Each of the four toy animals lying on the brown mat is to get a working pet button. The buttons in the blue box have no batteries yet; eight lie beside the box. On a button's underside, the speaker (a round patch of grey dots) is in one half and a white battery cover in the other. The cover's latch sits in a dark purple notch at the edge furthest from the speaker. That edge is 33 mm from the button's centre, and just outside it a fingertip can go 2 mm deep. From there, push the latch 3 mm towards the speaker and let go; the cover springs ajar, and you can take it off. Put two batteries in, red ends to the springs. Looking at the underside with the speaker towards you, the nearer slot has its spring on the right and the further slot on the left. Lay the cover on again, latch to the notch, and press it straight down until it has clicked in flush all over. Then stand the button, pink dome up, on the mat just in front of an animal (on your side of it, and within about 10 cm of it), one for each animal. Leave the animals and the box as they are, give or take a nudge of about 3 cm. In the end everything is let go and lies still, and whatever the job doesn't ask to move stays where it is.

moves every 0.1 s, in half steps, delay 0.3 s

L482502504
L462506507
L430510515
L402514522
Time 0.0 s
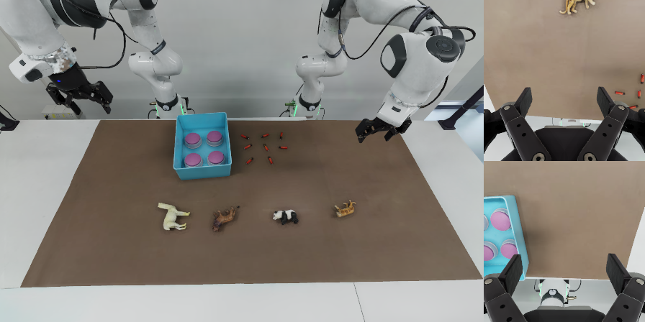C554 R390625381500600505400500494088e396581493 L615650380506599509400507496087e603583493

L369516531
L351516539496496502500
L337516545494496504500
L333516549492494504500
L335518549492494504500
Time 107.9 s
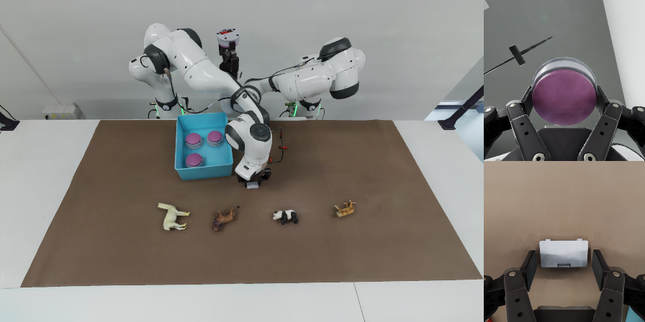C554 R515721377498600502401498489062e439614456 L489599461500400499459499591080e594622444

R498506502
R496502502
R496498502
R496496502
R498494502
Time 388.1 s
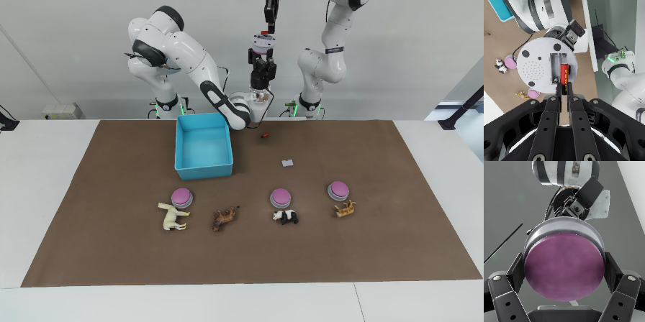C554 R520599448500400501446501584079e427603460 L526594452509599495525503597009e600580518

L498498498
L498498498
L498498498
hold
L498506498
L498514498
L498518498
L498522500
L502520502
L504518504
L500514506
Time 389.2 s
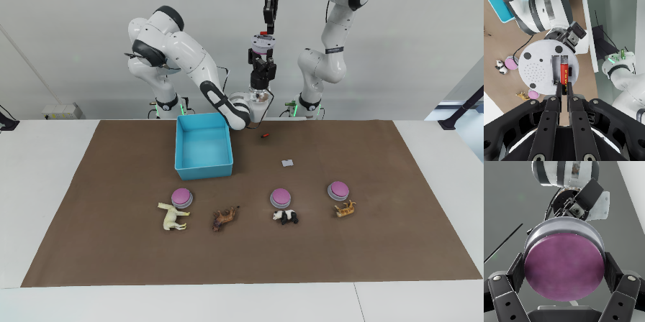C554 R520599448500400501446501584079e427603460 L525594452509599495525502597009e600580518

L496512508
L492510508
L488512510
L490512510
L492510508
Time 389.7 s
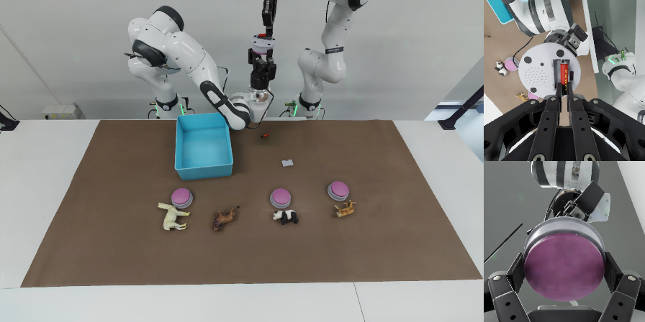C554 R520599448500400501446501584079e427603460 L524596451509599495526502597009e600580518

L496510508
L496508508
L496508508
L496508508
L496508508
L498508506
L498508506
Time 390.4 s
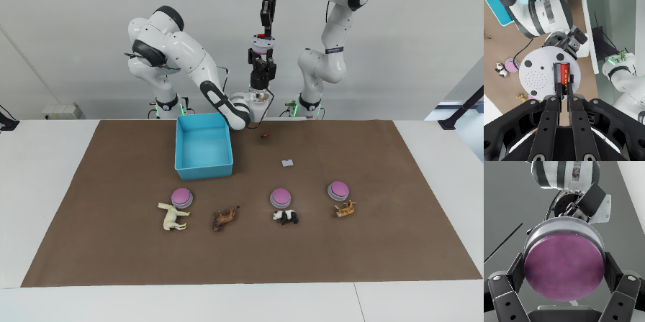C554 R520599448500400501446501584079e427603460 L523596452509600496526502597009e600580517

R504498500 L500506504
R506496500 L500504504
R508496500
R508498500
R508498500
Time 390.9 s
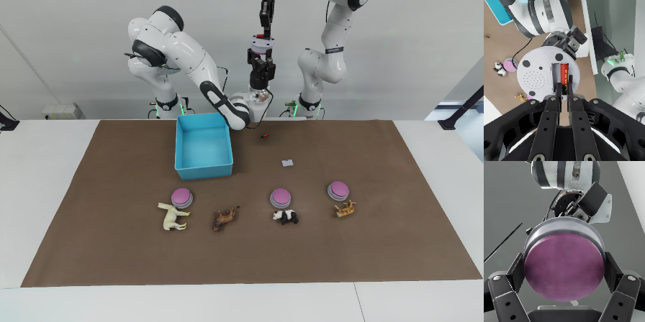C554 R519599448499400501446501584079e427603460 L523597452510599496525502597009e600580517

R508498500 L502500502500500502514
R508498498 L502500500500500502508
R508498498 L502500500500500502508
R504498498 L504498500
R498498498 L510496500
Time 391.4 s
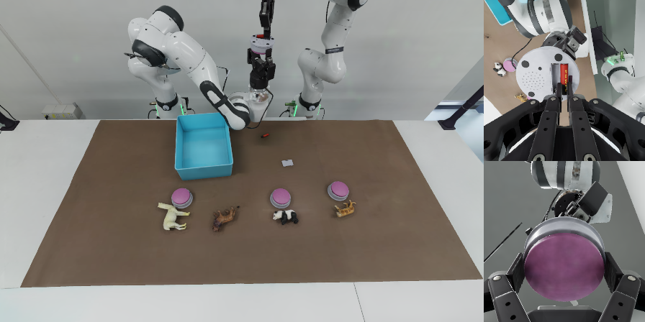C554 R520599448500400501446501584079e427603460 L522597452509599496525502597019e600580518

R496498496 L510494500
R496498496 L510496500
R498500496 L510498498
R498500496 L508500498
L506500498
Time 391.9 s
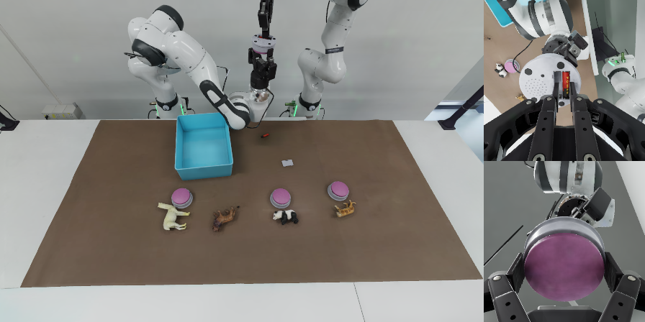C554 R520599448501400501446500584079e427603460 L522597453509599495525503597017e600580518

hold
L504478502
L504456504
R480502496 L525442527500500500509
R460502491 L543436547500500500509
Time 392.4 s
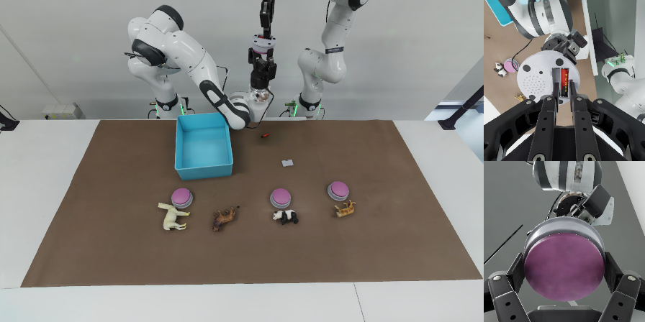C554 R520598448501400501446500584079e427603460 L523597453509600496524502597017e601580518

R430502485 L563476567500492500509
R406504480 L578516582498484502500
R380504480500496506490 L561582553498476502500
R364502481500496508490 L542638523498470502500
R370502487500498508490 L512676486500468502500
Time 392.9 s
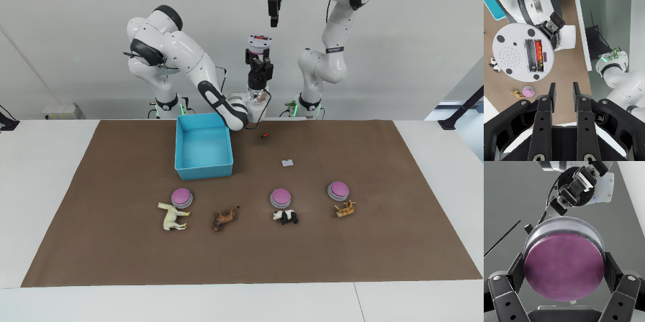C554 R515598446498400501447502585079e425602460 L530590460509600497523501597026e603580521

R380502496498498510490 L497694468500466502500
R402502502498498510490 L487694458502466500500
R418502504498498508490e455462543 L485686458500466500500e520506508
R436500507498498506490e463470535 L483678460500466502500e512502498
R444500507 L481670462498468502500
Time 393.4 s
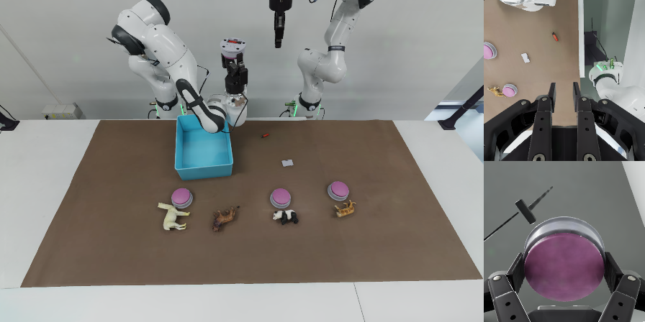C554 R492598439497400500446501584079e413595463 L535614462509600499505501600026e614583533

R464500509 L479666464498468502500
R478502512 L475664463498470502500
R488500514 L471666459498470502500
R492500514 L469668453500470500500
R494498514 L469668451502468498500
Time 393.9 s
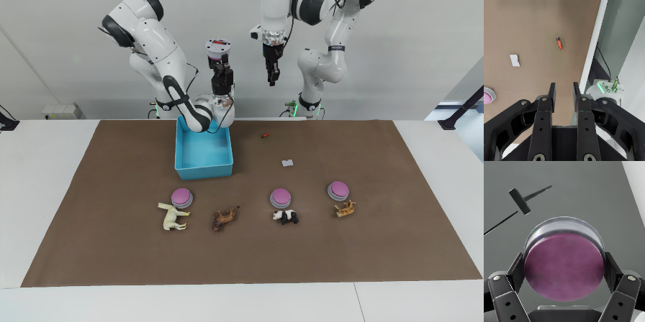C554 R482598437499400500447500585079e407592467 L533649454508600501482500598026e615583533

R492498512 L467670453502468498500
R494498510 L469658461502474498500
R494500508 L469646469500478498500
R498500504 L472620479500486498500
L474600485500492498500
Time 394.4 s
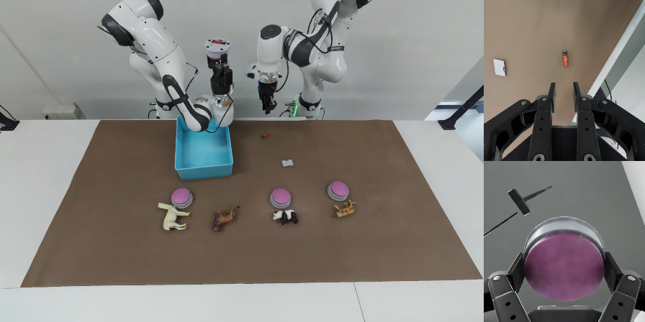C554 R481598438500400500446500584079e407591468 L530684446507600504459499591026e607581525

L476578490
L478564492
L478540494
L480522494
L480508494
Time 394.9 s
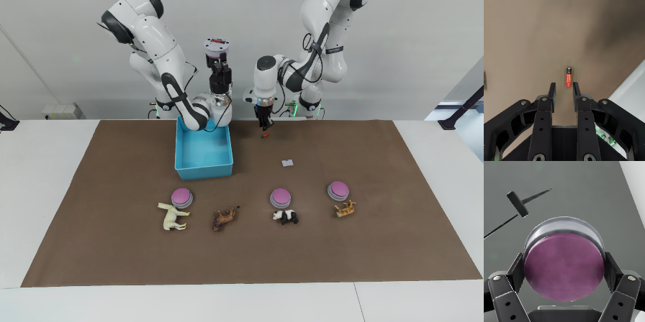C554 R481598439501400501446500584079e407590470 L529703444507600506452498588026e599580516

L480502492
L480500492
L480500494
L482500494
L486500492
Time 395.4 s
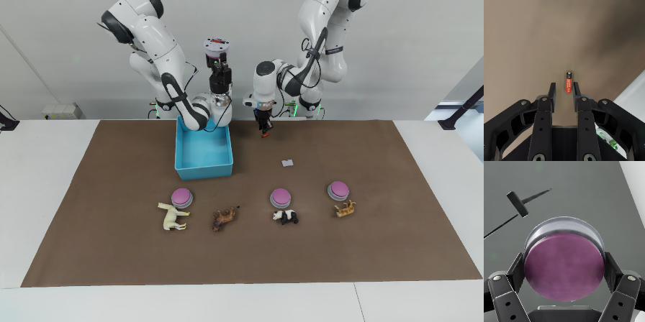C554 R481598439501400501446500584079e407590470 L529707444507600506452498588026e597580513

L492502490
L496502490
L500502492
L502500496
hold
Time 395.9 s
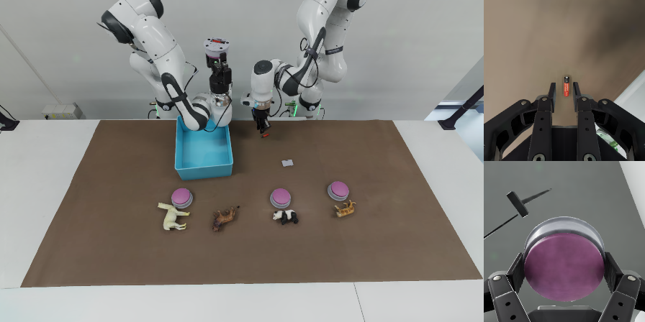C554 R481598439501400501446500584079e407590470 L526707444506600505453499588026e596580513

L504498502
L504498502
L504498502
L504498502
L504498502
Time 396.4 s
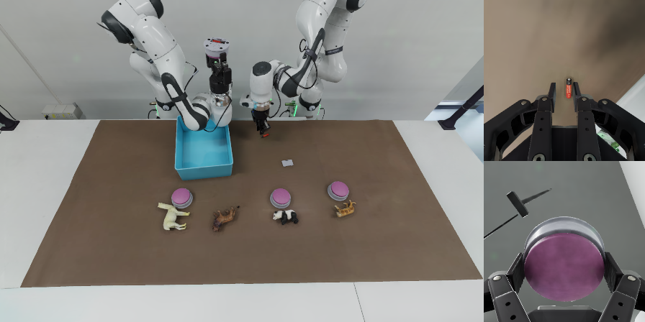C554 R481598439500400501446501584079e407590470 L526707443507600505453499589026e595580512

L504498502
L504498502
L504498502
L504498502
L504498502
L504498502
L504498502
L504498502
L504498502
L512512514
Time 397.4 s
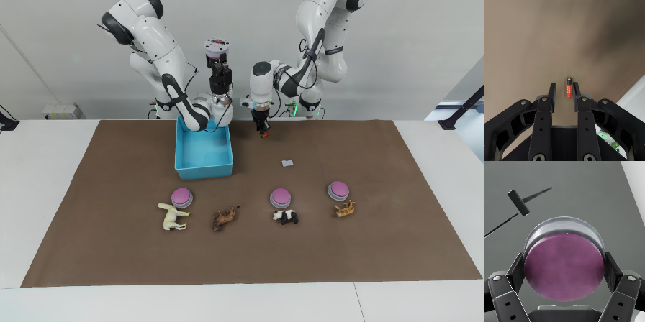C554 R481598439500400500446500584079e407590469 L526707443507600505454499589026e595580512

L520524524
L523536528
L519544526
L512544520
L504542516
L498536510
L492532506
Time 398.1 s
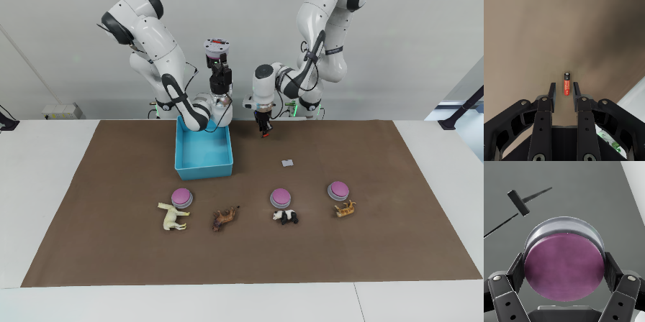C554 R481598439500400500446500584079e407590469 L531712446509599506453499588026e596580513

L488530502
L486530500
L484530498
L482530498
L482528498
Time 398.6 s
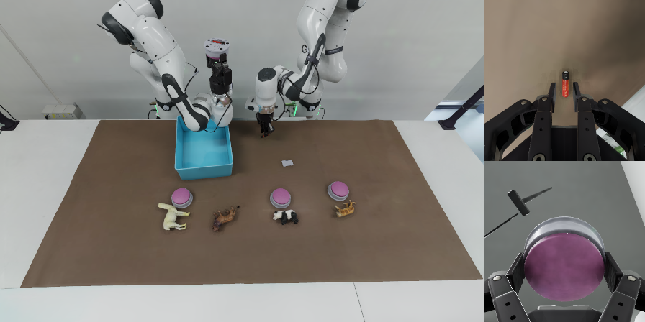C554 R481598439500400500446500584079e407590469 L533717448508600505453499588026e596580512

L482528498
L484524498
L484520498
L484518498
L484516498
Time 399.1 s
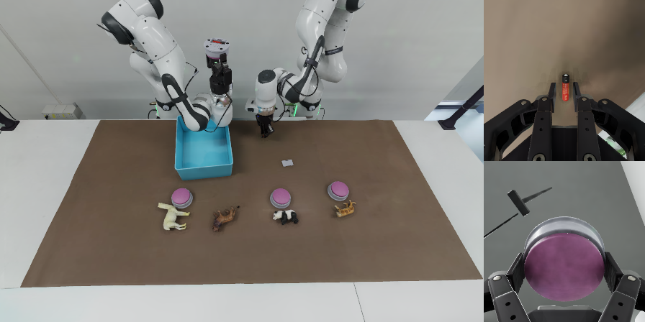C554 R481598439500400500446500584079e407590469 L533719448508600505453500588026e594580511

L484516498
L486514500
L488510500
L492504500
L494498498
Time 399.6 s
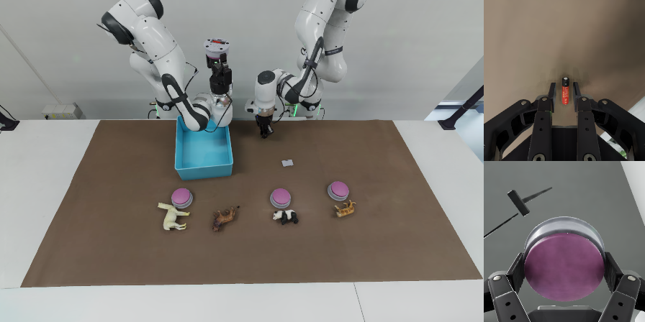C554 R481598439500400500446500584079e407590469 L532721448507600504453500588026e594580510

L494496498
L498496498
hold
hold
hold
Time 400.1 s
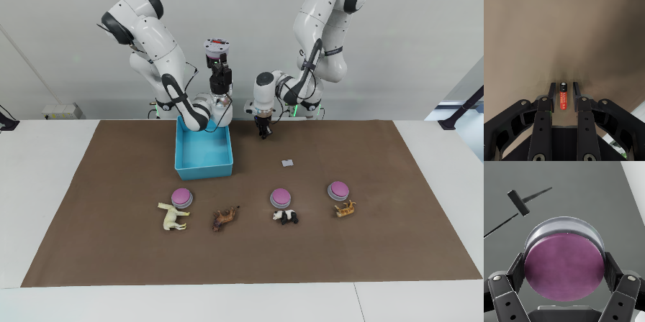C554 R481598439500400500446500584079e407590469 L531722448507600504454499589026e592581509

hold
L502498502500500498474
L502498502500500498474
L502480502500500498475
L502462500500500500491
L500428500500500500491
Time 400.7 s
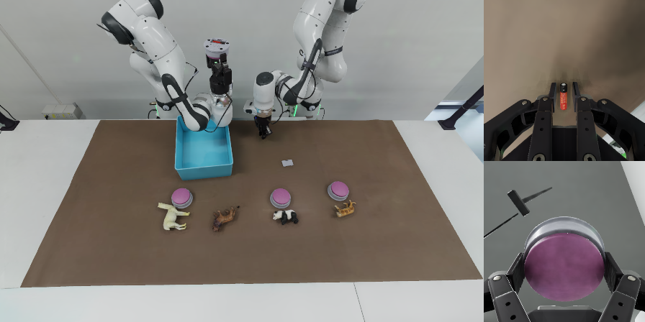C554 R481598439500400500446500584079e407590469 L531722448507600504453500589017e592581509

L502400502498502502491
L504360504498508506491
L506334510498516510491
L508316516500524516491
L508310524502530520491
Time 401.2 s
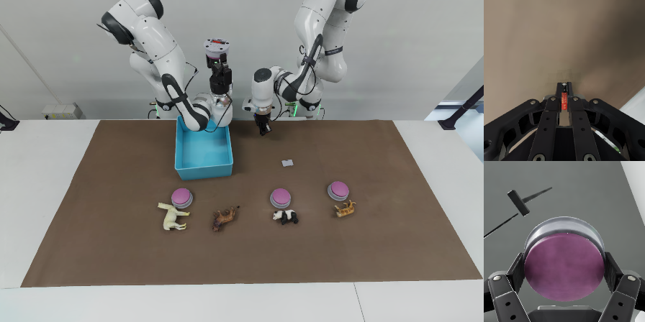C554 R481598439500400500446500584079e407590469 L530712447510599505454500589009e596581513

L507310530502532522491
L505314534504534522491
L503318536504536522491
L501320536504536522491
L497322534504536520491e566518523
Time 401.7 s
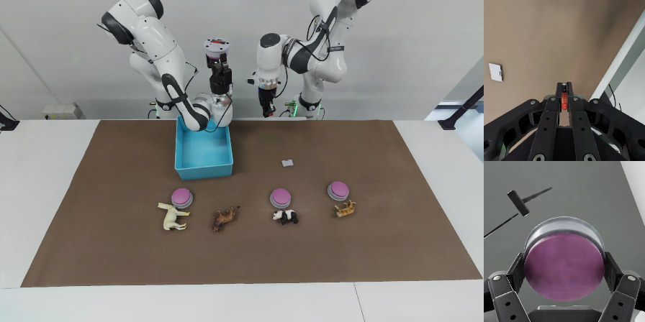C554 R481598439500400500445500584079e407590469 L531681447506600502466500594009e609581527

L497324534504536520491e556514509
R518500506 L495324534504538520491
R536500509 L497324530502538520491
R568500515 L497322530500538520491
R590500518 L497322530500540520491
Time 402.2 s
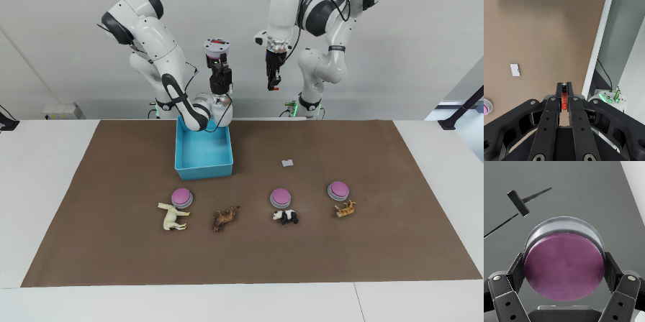C554 R481598439500400500445500584079e407590469 L532647451498600502485498599009e620584534

R614502518 L495320532500540520491
R626506515506500494490 L493320532502540520491
R622514504510500492490 L478326524502538518491
R612518494512500492490 L460332513502538516491
R592524486512500492490 L428372493502532512491e428474417
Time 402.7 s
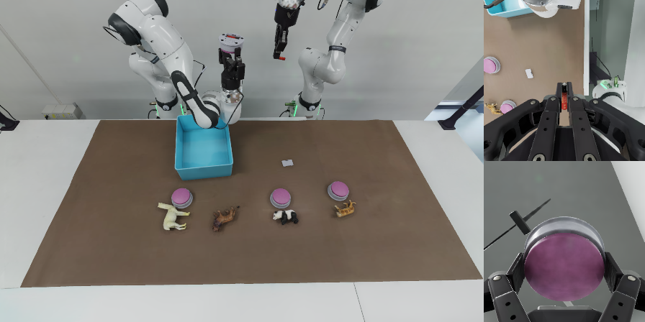C554 R495596446504400505446502584079e412592469 L534614455490600500505501600009e622584532

R578524482510500494490 L402410478504526508491e412474408
R564524479510500494490 L393456470506520506491
R554522481508500494490e533554451 L397484470508516504491
R536520481508502494490e523544458 L420506478506512504491
R522520480508502496490 L442516489506510506491
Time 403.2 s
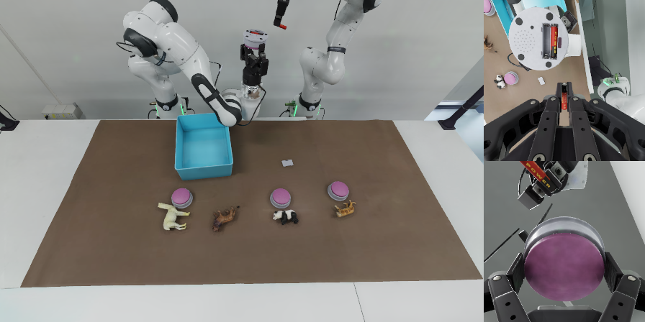C554 R514596450503400504445502584079e422598464 L528589456483599498519505598009e616582523

R512520478510502496490 L466516499504510508491
R506518480508500496490 L480516508504510510491
R506516482508500496490 L488510512504508510491
R506516482508500496490 L492506514504508510491
R506516484508500498490 L492502514504510510491
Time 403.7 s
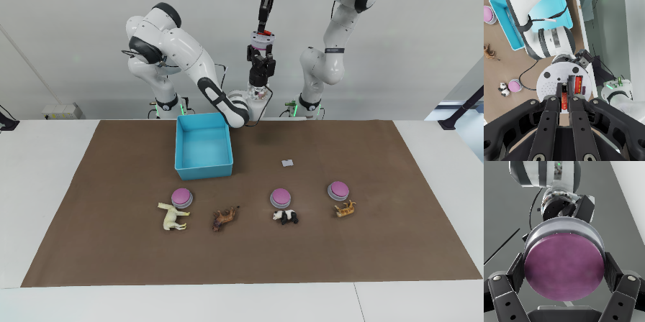C554 R519596450502400504445502584079e425601460 L517592450486599501522503598009e606580515

R504514488508500498490 L492500514502510510491
R502508492 L492498514502510512491
L492498514502508512491
R498496502 L498500514502508508491
R496494504 L504500512502506506491
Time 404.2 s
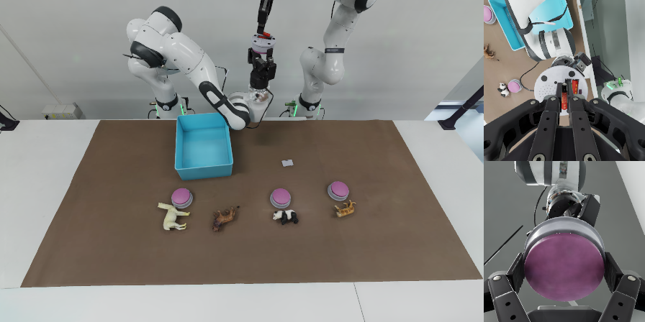C554 R520599448501400500446500584079e426604458 L516593450486599501522502597009e607580516

R496494504 L504500508
R496496504 L502500504
R496496504
R496496504
R496496504 L496500498
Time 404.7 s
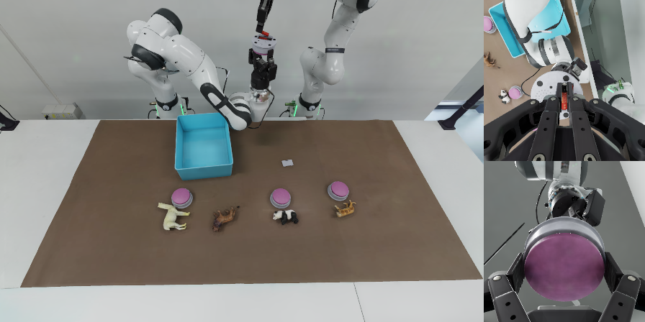C554 R521599447500400499445499584079e426605457 L516593452482598502526502597009e608580517

R496496504 L496500498
R496496504 L498500498
R496498504 L498498496
R498498504 L498500496
R498498506 L498498496
R498500504 L498498498
R500500504 L498498498
L498498498
L498498498
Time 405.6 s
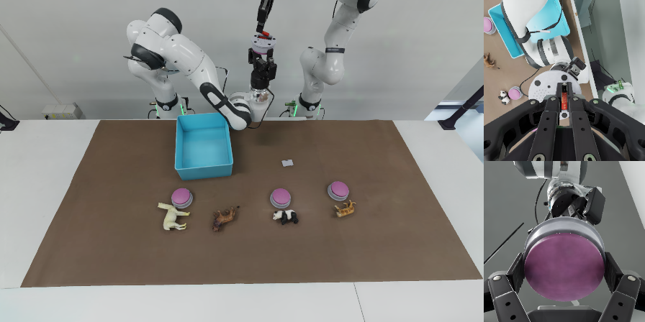C554 R520598447500400500446500584079e426604457 L516593452481598502526502597009e609580517

L498498498
L498498498
L498498498
hold
hold
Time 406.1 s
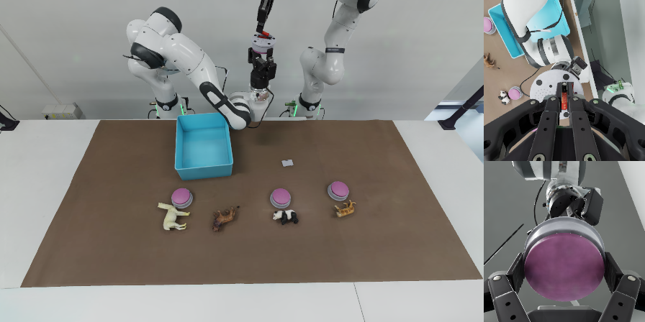C554 R520598448501400500445500584079e425604458 L516593452481598503526502597009e609580517

hold
hold
hold
hold
hold
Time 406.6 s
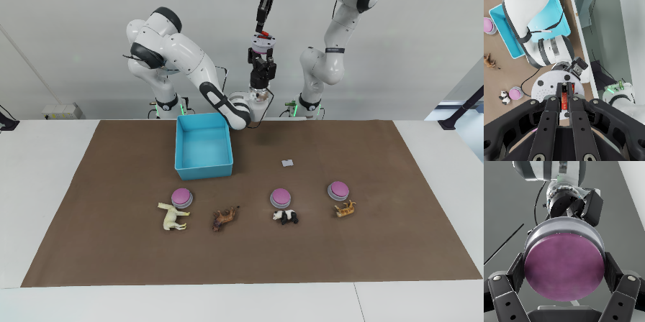C554 R520598448501400500445500584079e425604458 L515593452481598502526503597009e609580517

L502508502
L500516502
L500520504
L500526504
L500522504
L500516504
L504512502
L510510500
L514508498
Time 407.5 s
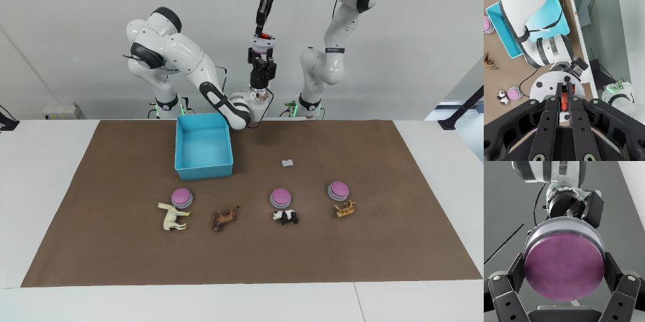C554 R520598448501400500445500584079e425604458 L515595452482598503526501597009e609580517

L520508498
L520508498
L518508500
L516508504
L514508504
L514508504
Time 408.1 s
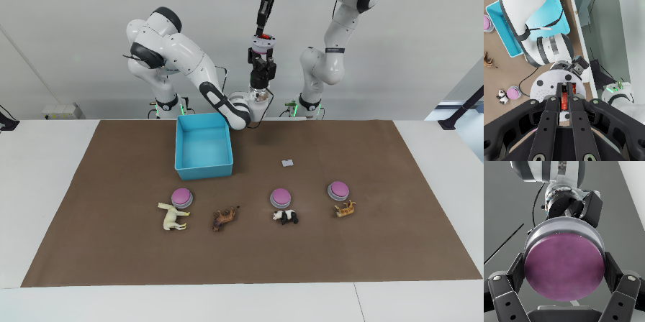C554 R520598448501400500446500584079e425604458 L516595451482598503525501597009e609580517

L514508504
L510506502
L508506500
L502504498
L498502496
L498502496
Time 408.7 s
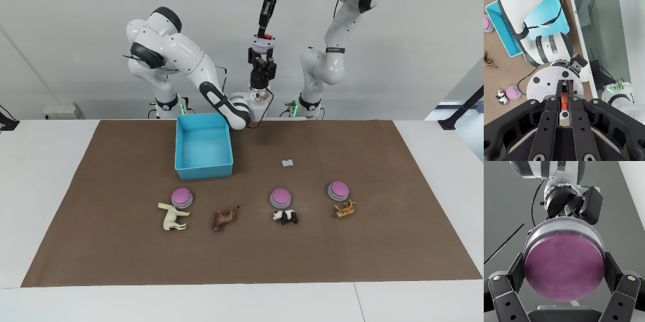C554 R520598448501400500446500584079e425604458 L517596452481598503525502597009e611580518

L496500496
L496500496
L498500496
L498500496
L496500498
L496500498
L496500498
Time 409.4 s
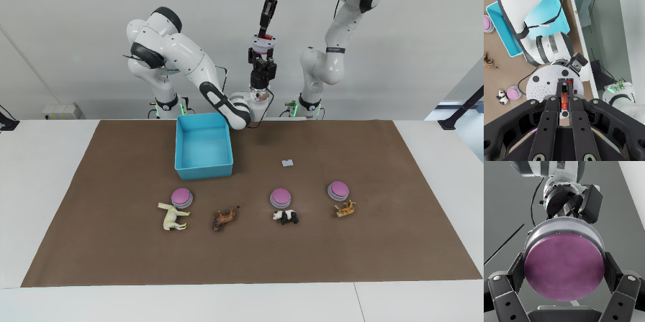C554 R520598448501400500446499584079e426604458 L518596452481598503526502597009e612581519

L496500498
L496498498
L496498498
hold
hold
hold
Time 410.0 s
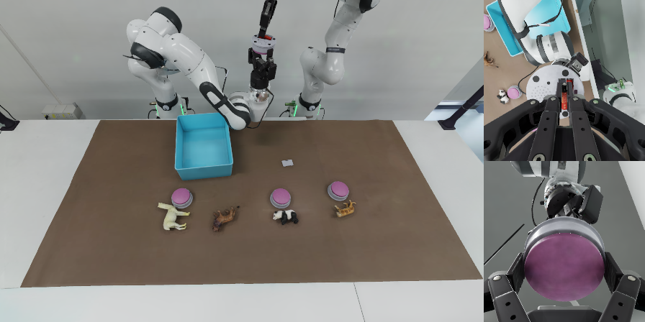C554 R520599448501400500446499584079e426604458 L518596452481598502526503597009e612581519

L502496502
L504494502
L504496502
L504498504
L504500504
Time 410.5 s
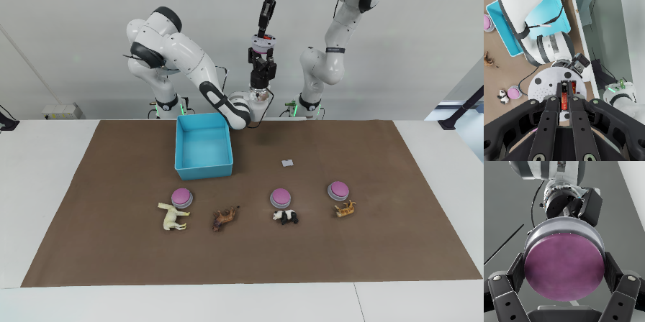C554 R520598448501400500446500584079e426604458 L517597451482598502526503597009e611581518

L504500504
L502500504
hold
hold
hold
L500500502500500500514
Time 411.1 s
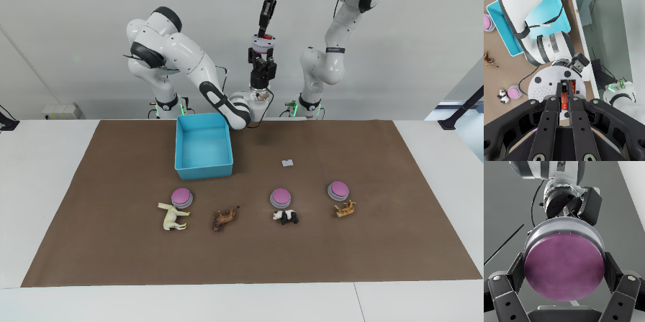C554 R520598448501400500446500584079e426604458 L517596451482598502526503597009e611581518

L500500502500500500508
L500500502500500500508
hold
hold
hold
hold
